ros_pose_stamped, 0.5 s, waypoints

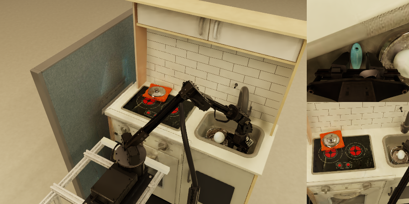R 324 -254 -44, -1 2 -100, 34 94 1, 26. Camera -468 -369 809, 66 40 -64, 52 -85 0
pose: {position: {x: 0.3236, y: -0.2539, z: -0.0441}, orientation: {x: -0.171, y: -0.985, z: -0.007, w: 0.006}}
gripper: {position: 0.0257}

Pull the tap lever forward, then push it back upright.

pose: {position: {x: 0.3134, y: -0.2698, z: 0.0377}, orientation: {x: -0.421, y: -0.896, z: -0.141, w: -0.001}}
gripper: {position: 0.0243}
